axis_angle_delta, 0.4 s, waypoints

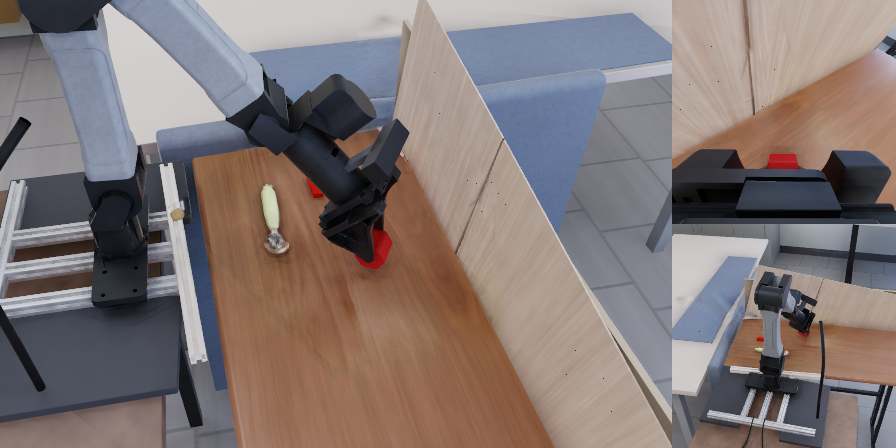R 337 -63 44, 61 -36 -70, -51 -86 -1, 37. Camera 170 -684 705, 13 71 -70, 98 -19 0

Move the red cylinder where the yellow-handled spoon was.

position: -0.3 0.0 -1.7; rotation: 0.07 0.82 0.57 0.8; gripper: 0.0
